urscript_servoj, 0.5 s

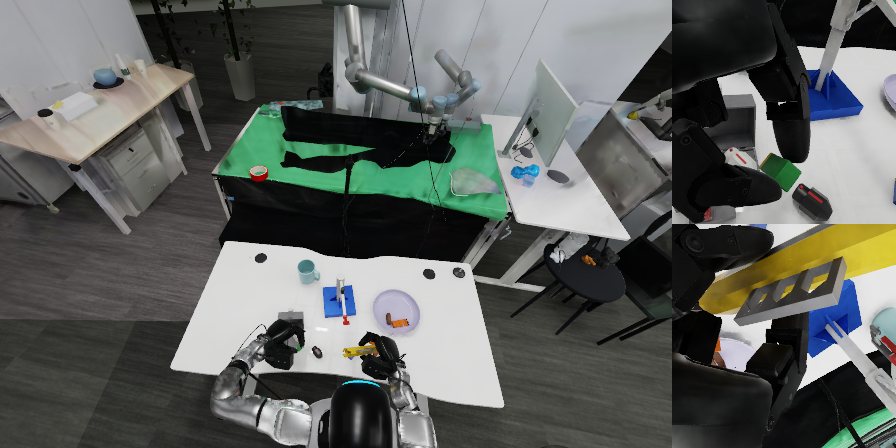R joints 8 -21 21 -32 -34 26 9, 243 -40 138, 7 75 -66, 95 14 27, 27, tips -9 67 131, -8 103 129, -48 45 62. L joints -23 77 -56 9 -8 -32 10, 243 179 133, -13 -44 -89, -76 62 -19, 17, tips 6 -77 129, 8 -97 128, -40 -46 63. Camera -86 56 1163, 66 2 -75, 5 -100 2
servoj([0.1428, -0.3682, 0.3592, -0.5567, -0.5907, 0.4545, 0.1643]) # right
rq_move(188) # right
set_thumb([-0.009, 0.067, 0.131]) # right
set_index([-0.008, 0.103, 0.129]) # right
set_middle([-0.048, 0.045, 0.062]) # right
servoj([-0.4006, 1.3460, -0.9712, 0.1561, -0.1399, -0.5638, 0.1660]) # left
rq_move(213) # left
set_thumb([0.006, -0.077, 0.129]) # left
set_index([0.008, -0.097, 0.128]) # left
set_middle([-0.040, -0.046, 0.063]) # left

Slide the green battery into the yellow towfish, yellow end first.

servoj([0.2677, -0.2192, 0.3219, -0.6612, -0.4307, 0.5773, 0.2120]) # right
rq_move(255) # right
set_index([-0.008, 0.104, 0.129]) # right
servoj([-0.3589, 1.4869, -0.9508, -0.1909, -0.6421, -0.3780, 0.1024]) # left
rq_move(255) # left
set_index([0.007, -0.097, 0.128]) # left
